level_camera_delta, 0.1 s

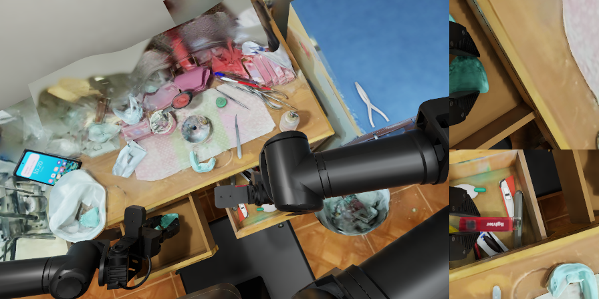R -29 761 16, -18 98 2, -9 -4 100, 21. L -322 812 -92, 4 96 27, 99 0 -16, 48. Camera 769, -16 97 17, 99 16 0

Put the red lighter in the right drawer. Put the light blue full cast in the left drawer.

R500512496499501500479 L498509504501499500456
